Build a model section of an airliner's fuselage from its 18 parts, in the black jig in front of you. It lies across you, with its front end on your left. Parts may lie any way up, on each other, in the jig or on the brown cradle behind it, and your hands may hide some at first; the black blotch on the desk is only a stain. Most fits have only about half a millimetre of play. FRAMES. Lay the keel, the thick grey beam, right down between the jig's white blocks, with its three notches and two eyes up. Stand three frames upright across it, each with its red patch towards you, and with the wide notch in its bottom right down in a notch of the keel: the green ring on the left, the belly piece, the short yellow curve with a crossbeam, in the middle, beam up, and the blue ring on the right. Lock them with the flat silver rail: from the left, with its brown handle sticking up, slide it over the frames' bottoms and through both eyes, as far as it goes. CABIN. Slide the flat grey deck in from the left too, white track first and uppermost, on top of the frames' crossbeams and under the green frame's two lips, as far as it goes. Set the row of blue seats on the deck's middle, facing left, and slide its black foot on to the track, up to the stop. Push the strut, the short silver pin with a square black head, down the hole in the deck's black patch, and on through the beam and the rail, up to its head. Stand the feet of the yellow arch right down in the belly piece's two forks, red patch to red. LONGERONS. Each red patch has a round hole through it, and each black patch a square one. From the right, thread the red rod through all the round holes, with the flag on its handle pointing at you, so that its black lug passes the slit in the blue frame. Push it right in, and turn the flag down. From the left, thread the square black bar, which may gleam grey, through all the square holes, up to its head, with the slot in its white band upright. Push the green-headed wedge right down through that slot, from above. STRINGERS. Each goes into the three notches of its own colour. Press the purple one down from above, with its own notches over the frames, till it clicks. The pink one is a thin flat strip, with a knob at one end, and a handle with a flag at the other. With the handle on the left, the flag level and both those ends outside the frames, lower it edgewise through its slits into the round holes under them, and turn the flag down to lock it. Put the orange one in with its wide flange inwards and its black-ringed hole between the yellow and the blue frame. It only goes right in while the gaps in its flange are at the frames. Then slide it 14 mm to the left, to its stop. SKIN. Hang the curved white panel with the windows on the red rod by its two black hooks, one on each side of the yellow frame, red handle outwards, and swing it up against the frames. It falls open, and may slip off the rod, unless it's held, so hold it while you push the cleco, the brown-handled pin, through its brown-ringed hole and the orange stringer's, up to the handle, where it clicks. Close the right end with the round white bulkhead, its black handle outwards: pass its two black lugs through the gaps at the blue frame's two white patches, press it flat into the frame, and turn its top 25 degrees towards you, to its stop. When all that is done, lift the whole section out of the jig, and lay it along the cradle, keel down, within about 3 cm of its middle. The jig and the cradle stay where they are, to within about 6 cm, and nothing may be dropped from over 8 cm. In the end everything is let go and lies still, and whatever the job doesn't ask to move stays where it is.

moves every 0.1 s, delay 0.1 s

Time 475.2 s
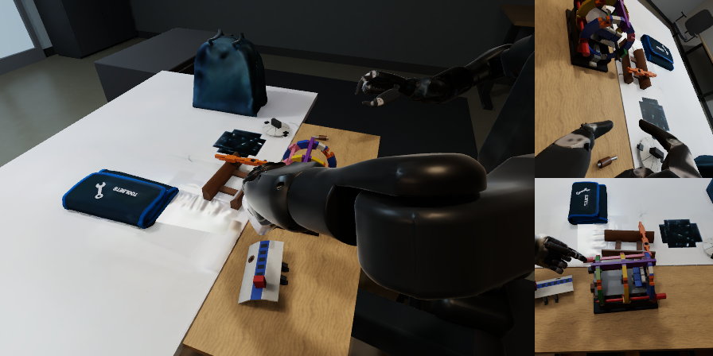C539 R563599455421546459440431540026e670584483 L504613373558530575438577517014e524544292

L498495504497501493491
L498496504e499490513
L499496503
L500496503
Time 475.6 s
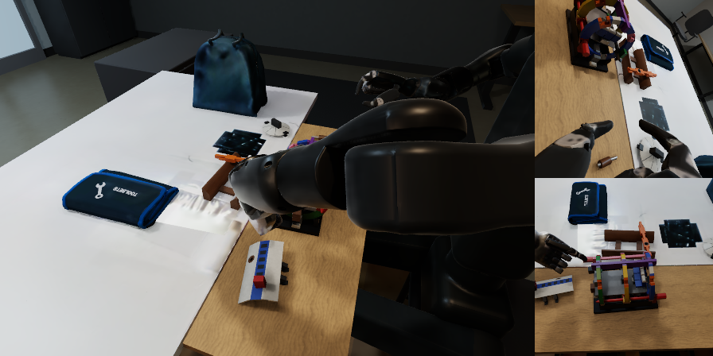C539 R563599455421546459440431540026e670584483 L503613374561529574444581514014e523540298

L500497503
L500497503
L500498502
L500498501
L500498501
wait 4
L500500500501500500530
L500500500501500500530
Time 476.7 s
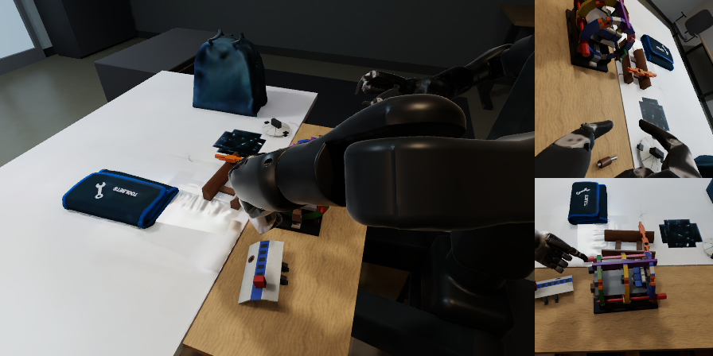C539 R563599455421546459440431540026e670584483 L504612374561529574444581515017e523539298

L500500500500500500520
L499501499500500500505
L499501499
hold
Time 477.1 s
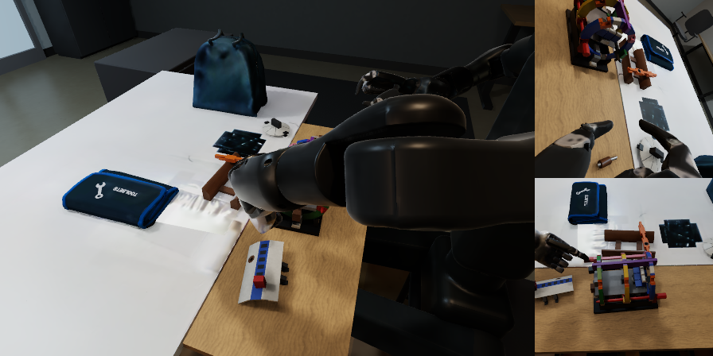C539 R563599455421546459440431540026e669584483 L504612374561528574444581515034e523539298

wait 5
R494501498504498501506 L491496491
R487503496508497501506 L483492480
R478505493513496501500 L481491473501504500500
R473504491516495501500 L484493469502508499500e500498503
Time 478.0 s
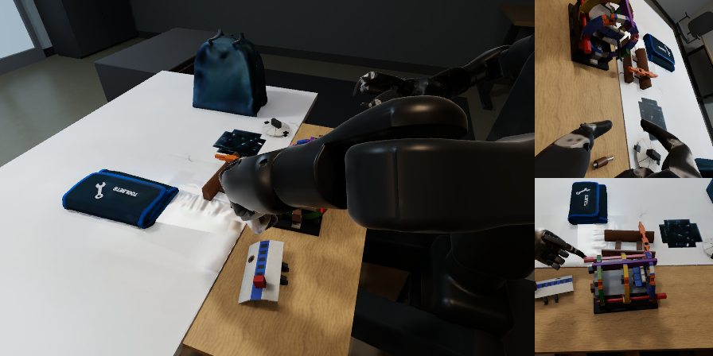C539 R561600454422548461439428533029e667585483 L501610371564527572445582519034e523540298

R469503491517494502500 L492497474505513499500e498504508
R467502490518494503500 L499502476505516500500
R466503490519494503500 L506502482509516500500
R466502489518494503500 L507505481511515500500
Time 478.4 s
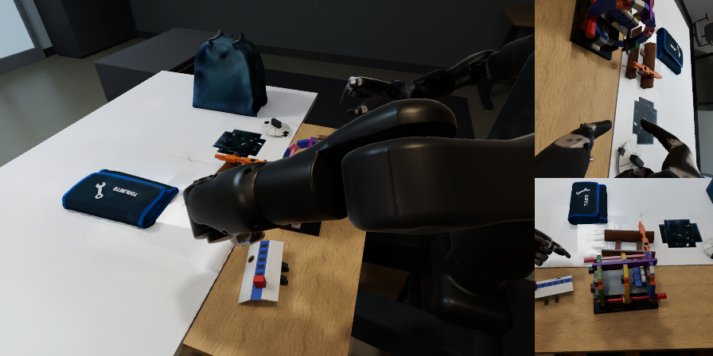C539 R549604450424557469439421506029e655589484 L500607360579519558452579539034e523543297

R466502490518494503500e465511498 L507507478513513501500
R466502489519494503500e465511497 L507507479514511502500
R466502488518494503500 L508506479516508504500
R466502487518494503500 L507506478517506505500
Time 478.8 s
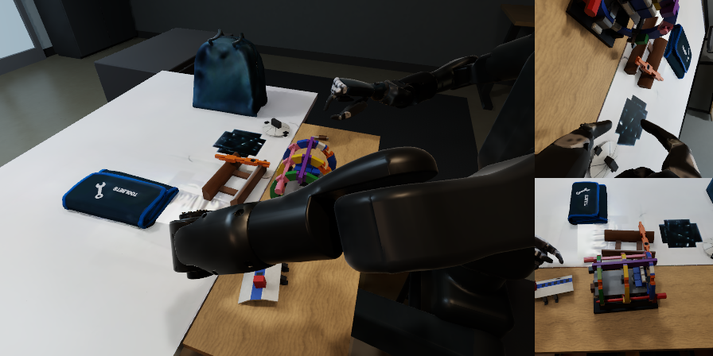C539 R538607447424562479441422480029e643592484 L503608353588512546459566562034e523552294

R467502487518493503500 L507505476518502505500
R467502487518493503500 L507505476518500505500
R466502488518494502500 L508504477518497506500
R466502487519494502500 L508504478517495507500e519529460
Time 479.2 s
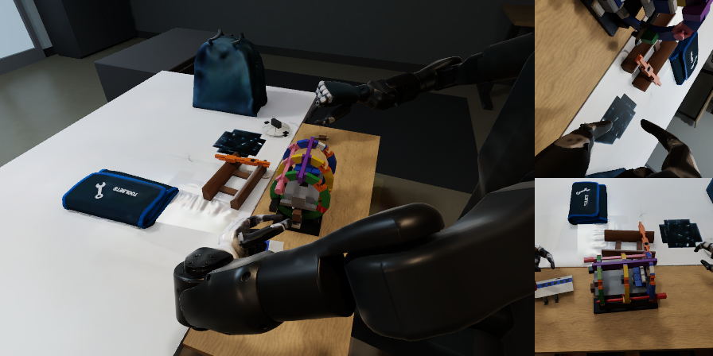C539 R528610443424564488445427459029e631592483 L505608346589510545456547577034e525560287

R467501486519493503500 L508504478516493508500e528537452
R467501486519493503500 L506501478519489507500
R467502487518493502500 L507502477518487507500
R466502487519494502500e463495488 L509505477515487508500
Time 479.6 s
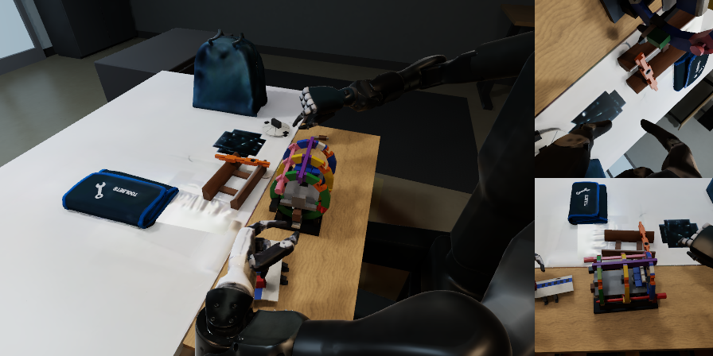C539 R515613439423564499452442434029e617590480 L508608339583510555444519581034e536574271

R466502487519494502500e463494487 L510504478514486508500
R467502485518493502500 L510504479513484508500
R467502486519493502500 L511506479511483508500
R466501486519494503500 L511506480509483507500
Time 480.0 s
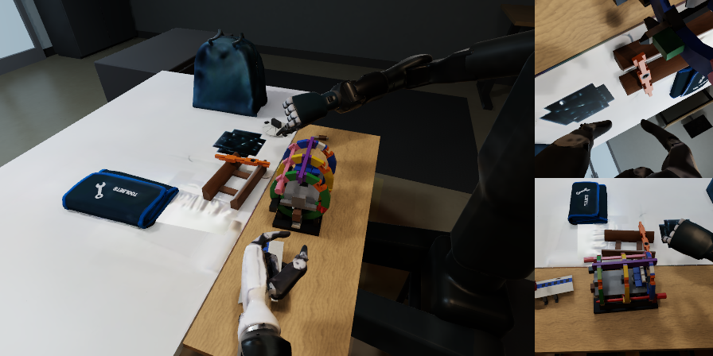C539 R505616435422562509458458419029e605588476 L509607334571511570430499571034e550587260

R466501485519494503500 L511505482508483508500
R467502484519493502500 L512505484507484508500e550535488
R468502484518493502500 L512504484506483508500
R468501485518493502500 L511504485505482508500
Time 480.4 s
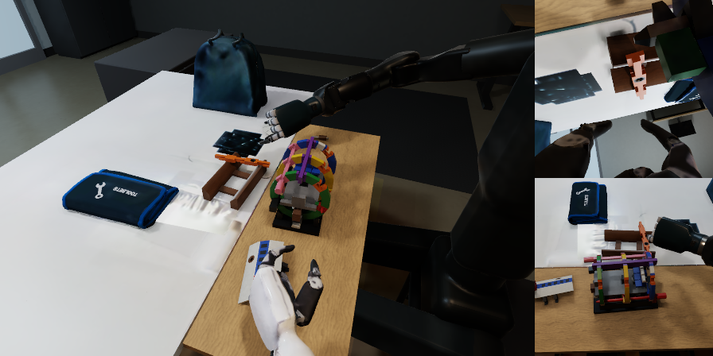C539 R492619431419555519467483407029e591583468 L511608326548513586416480550034e569599253

R472505486516494502500 L512504486502482508500
R475509487514495502500 L511502486502482509500
R485516490508497501500e482497480 L512502486500483509500e547523502
R493520494503499500500e490503485 L511502487500482509500e547525508
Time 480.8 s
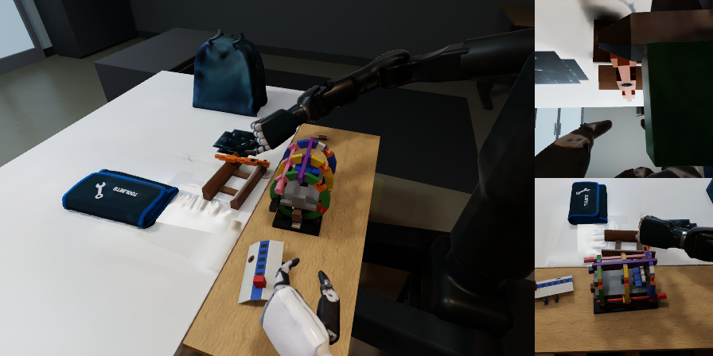C539 R484624427417550523473499404029e583581461 L513608321524520595410467530034e585606251

R498513498 L510501488499482508500
R499505500 L510501488498482508500
L509500488496483508500e541517512
L509500489495483508500e539519516
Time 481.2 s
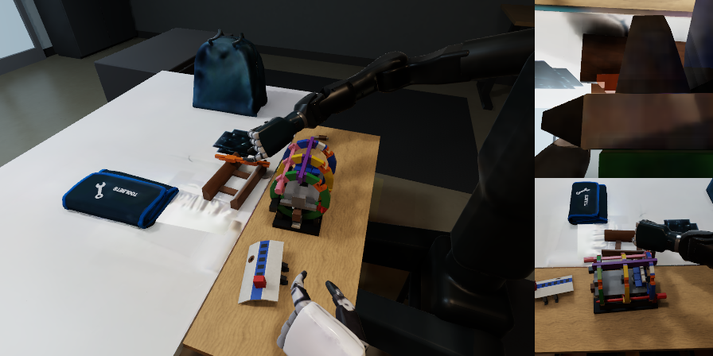C539 R483626427417550523473500404029e581582458 L515609317501525597410457512034e598612253

L508499489495482508500
L509498489494483508500
L509498490493484508500
L508498490492484508500
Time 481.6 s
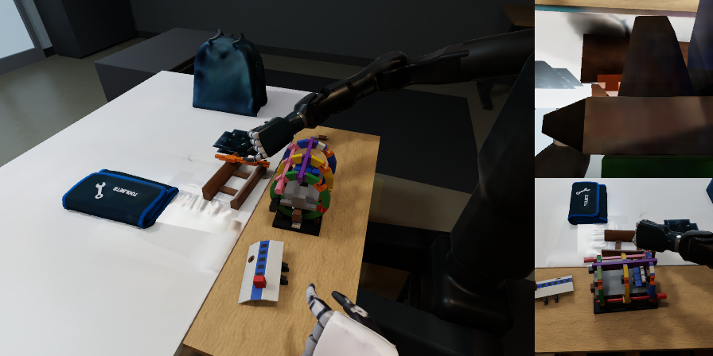C539 R483627427417550523473500404029e581582458 L517609311472535589416446495035e612617259

L508498491491485507500
L507498491491486506500
L506498495495491504500
L505498496496493504500
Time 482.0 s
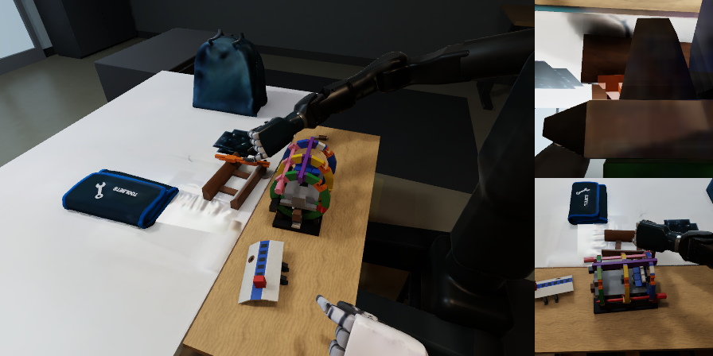C539 R483627427416550523473500404029e581582458 L519609308454543578422438488035e621619263

L504498494493491504500
L504497494494491504500
L504496496494492504500
L504498495493492504500
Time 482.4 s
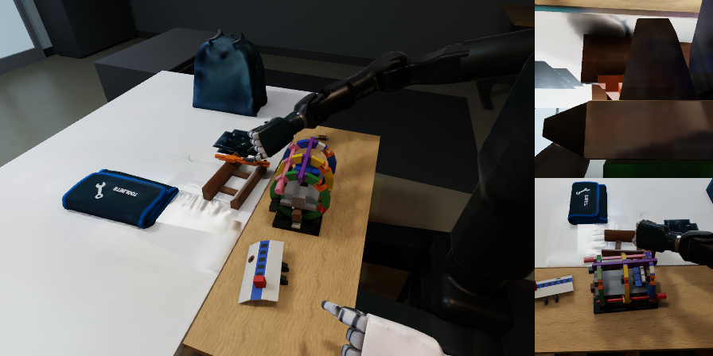C539 R483627427416550523473500404029e581582458 L520609305444549567427433487035e625620265

L503497498497496503500
L502497500
L500498500
L500498500
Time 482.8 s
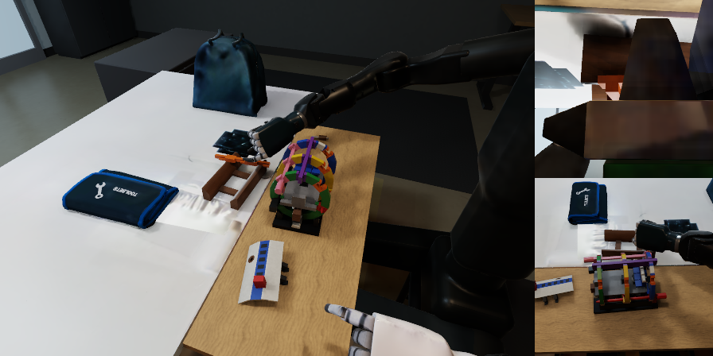C539 R483627427416550523473500404029e581582458 L521609304440550563428431487035e626620267

L500498500
L500498500
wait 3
R500500502500498500500
R500500504500497501500
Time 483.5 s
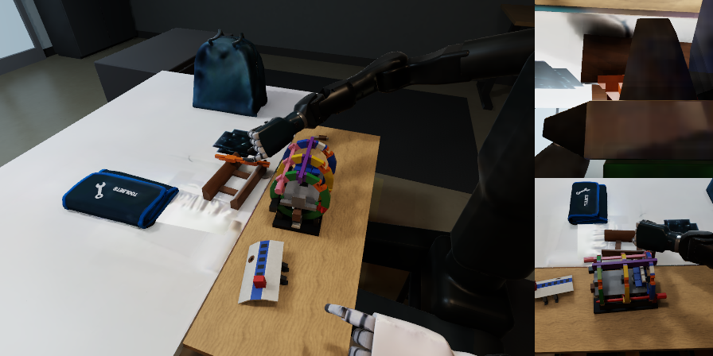C539 R483627427416550523474500403030e581582458 L521609304440549563429431486035e626620267

R500503504
R500505502
R501506500
R501507499
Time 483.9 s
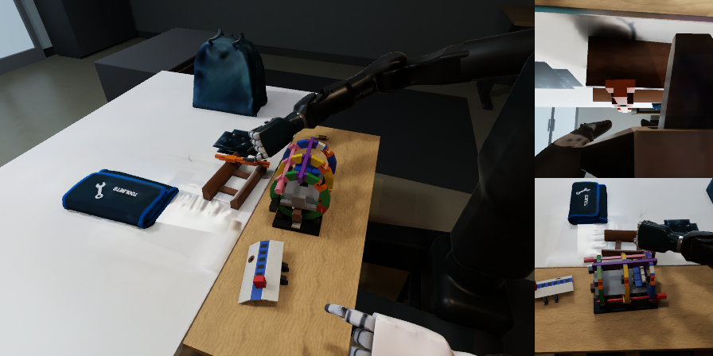C539 R483628428415549521476500403030e581582458 L521609304440549563429431486035e626621267

R500506500
R500506500
R500506500
R501506499
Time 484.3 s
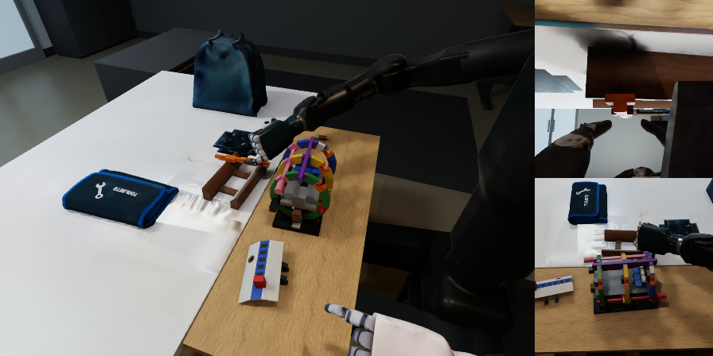C539 R483630428415549521476500403030e581583457 L521609304440549563429431486035e626621267

R501507500
R500507500
R500505500
hold
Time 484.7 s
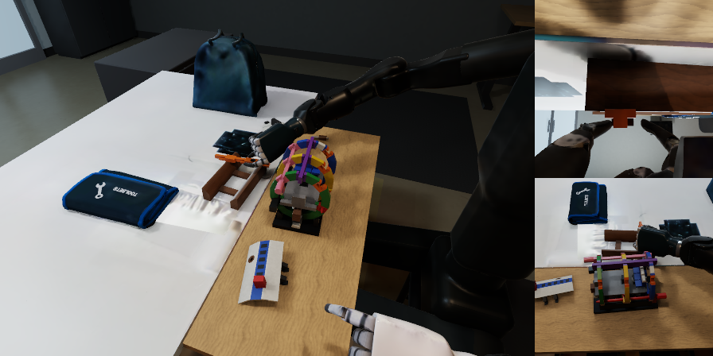C539 R483632428415549521476500403030e581584456 L521609304440549563429431486035e626621267

hold
hold
hold
R500500500500500499468
R500500500500500499468
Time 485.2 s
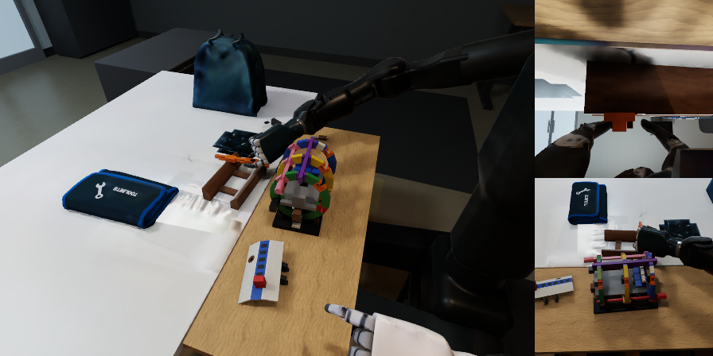C539 R483632428415549521476500403017e580585456 L521609304440549563429431486035e626621267

R500499500500500500487
R500500500500500500487
R500500500500500500487
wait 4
R500486500
R499473501
R500460495502496502490
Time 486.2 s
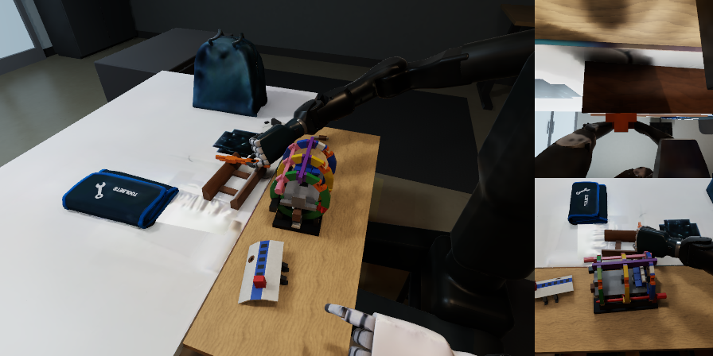C539 R484630425416551520477500403017e581582458 L521609304440549563429431486035e626621267

R499450496504494506490
R501451488507489508490
R502456484509486509490
R505462481509485510490
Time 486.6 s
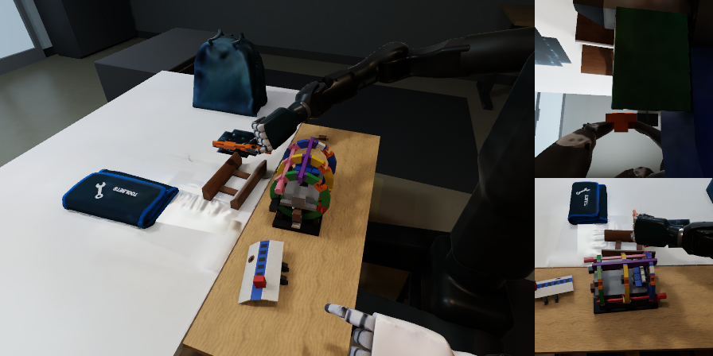C539 R484616422411543514487505401017e581575462 L521609304440549563429431486035e626621267

R508465480509484509490
R511469479509484509490
R511470480509484509490
R514473481509484508490
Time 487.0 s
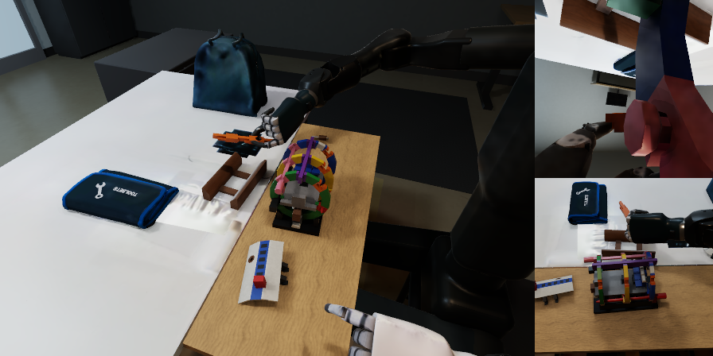C539 R488605414405532498508517402017e580568464 L521609304440549563429431486035e626621267

R515475482509484508490
R518478482509484508490
R519481483509484507490
R521484484509483507490
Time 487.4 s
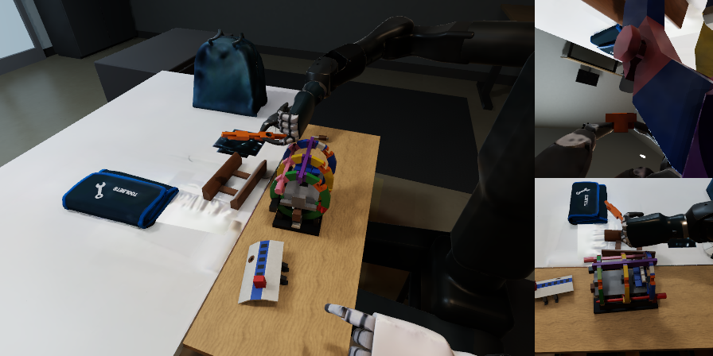C539 R495598406405525480527530409017e581561466 L521609304440549563429431486035e626621267

R522486485509484507490
R524490487509484506490
R526492487510483505490
R526495490510483505490
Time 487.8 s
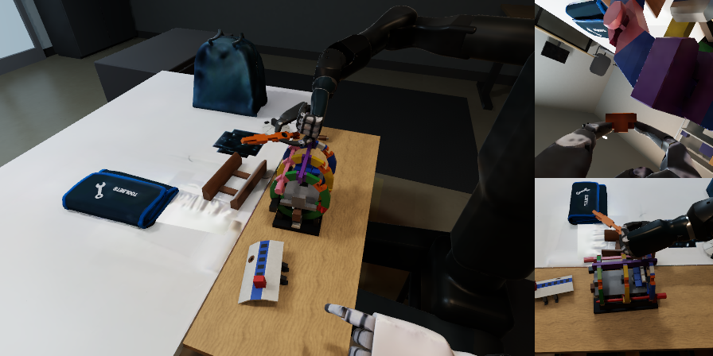C539 R504595400410522462544544422017e581556468 L521609304440549563429431486035e626621267

R527496491509483505490
R528500493509484505490
R530502495510484504490
R531505497510483503490
